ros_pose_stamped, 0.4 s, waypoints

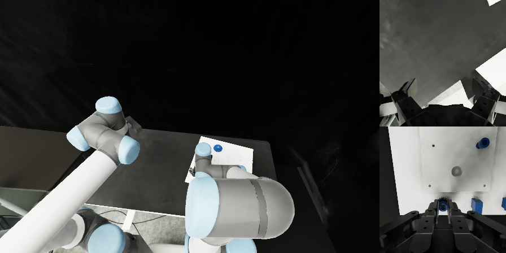R 359 -108 39, 0 0 -100, -27 -96 0, 13. L 336 247 307, 3 0 -100, -68 -74 -2, 85. Camera -127 -43 964, 70 1 -71, 3 -100 3
right_pose: {position: {x: 0.3591, y: -0.1083, z: 0.0385}, orientation: {x: 0.991, y: -0.135, z: -0.001, w: 0.001}}
right_gripper: {position: 0.0135}
left_pose: {position: {x: 0.3355, y: 0.2465, z: 0.3067}, orientation: {x: -0.932, y: 0.363, z: -0.012, w: 0.006}}
left_gripper: {position: 0.0849}

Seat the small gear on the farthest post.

right_pose: {position: {x: 0.3591, y: -0.1083, z: 0.0685}, orientation: {x: 0.991, y: -0.132, z: 0.000, w: -0.001}}
right_gripper: {position: 0.0003}
left_pose: {position: {x: 0.3355, y: 0.2465, z: 0.3066}, orientation: {x: -0.932, y: 0.363, z: -0.012, w: 0.006}}
